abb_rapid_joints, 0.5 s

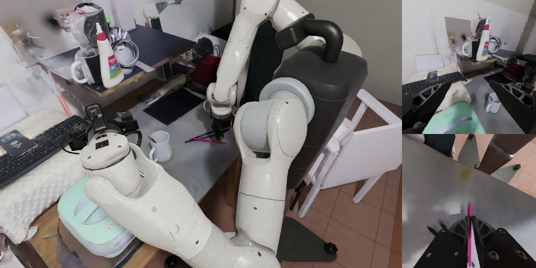R joints 33 -98 -61 -112 -5 -15 19, 285 -22 34, -1 -1 -100, -47 88 -1, 6. L joints 120 -46 -159 -122 -49 52 -49, 357 399 378, 88 -39 -28, -39 -92 2, 82. Camera -131 574 752, 48 -55 -68, -76 -65 -2
T_ROB_R: MoveAbsJ [32.7,-97.9,-60.7,-111.6,-5.4,-14.9,19.3], vmax, fine, tool0;
T_ROB_R: g_MoveTo 5.9;
T_ROB_L: MoveAbsJ [119.7,-46.2,-159.1,-122.0,-49.1,52.5,-49.4], vmax, fine, tool0;
T_ROB_L: g_MoveTo 82.4;

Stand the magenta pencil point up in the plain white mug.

T_ROB_R: MoveAbsJ [47.0,-82.7,-46.5,-125.1,0.7,-22.6,32.7], vmax, fine, tool0;
T_ROB_R: g_MoveTo 0.0;
